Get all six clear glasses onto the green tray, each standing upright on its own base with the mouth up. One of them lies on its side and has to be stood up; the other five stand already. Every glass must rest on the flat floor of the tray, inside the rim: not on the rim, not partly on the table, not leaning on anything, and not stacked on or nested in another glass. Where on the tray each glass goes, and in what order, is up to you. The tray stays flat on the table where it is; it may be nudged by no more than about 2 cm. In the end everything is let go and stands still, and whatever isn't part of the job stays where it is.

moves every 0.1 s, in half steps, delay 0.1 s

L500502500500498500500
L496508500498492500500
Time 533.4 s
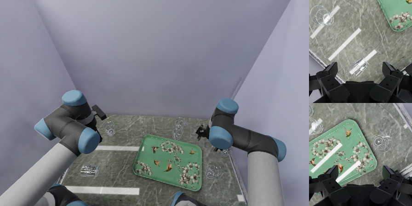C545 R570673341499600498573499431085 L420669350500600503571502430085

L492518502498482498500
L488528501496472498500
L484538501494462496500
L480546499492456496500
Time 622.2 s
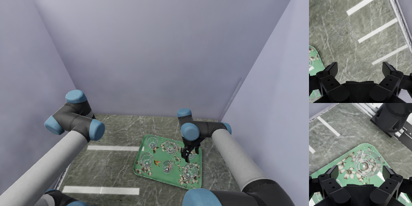C545 R559702337521588457424487437085 L413680361500600500414500551085

R557400517552498533500
R553404511549496524500
R544416506545494514500
R534434502534494508500
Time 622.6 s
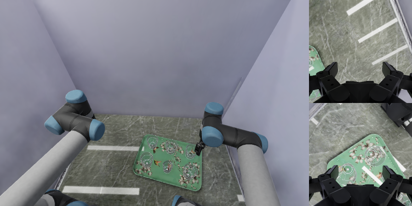C545 R569684340502599487426493433085 L413680361500600500414500551085

R522460501522496503500
R510484501510498501500
hold
hold
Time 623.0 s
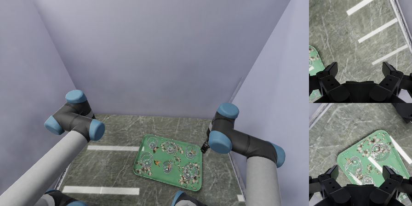C545 R572677340500600500428500431085 L413680361500600500414500551085

R502504498
R502504498
hold
hold
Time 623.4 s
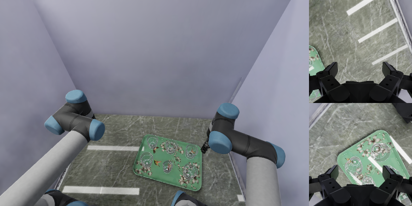C545 R573677340500600500428500431085 L413680361500600500414500551085

hold
hold
hold
hold
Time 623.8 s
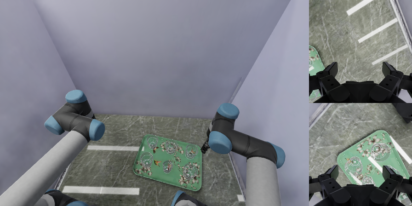C545 R573677340500600500428500431085 L413680361500600500414500551085

hold
hold
hold
hold
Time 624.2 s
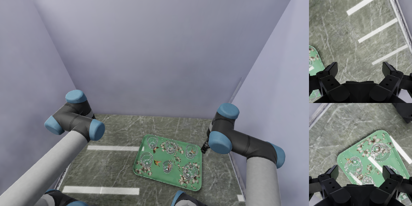C545 R573677340500600500428500431085 L413680361500600500414500551085

hold
hold
hold
hold
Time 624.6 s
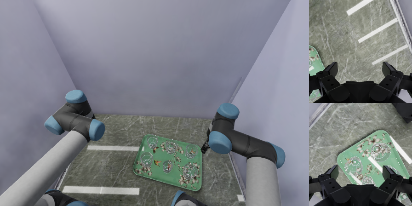C545 R573677340500600500428500431085 L413680361500600500414500551085

done
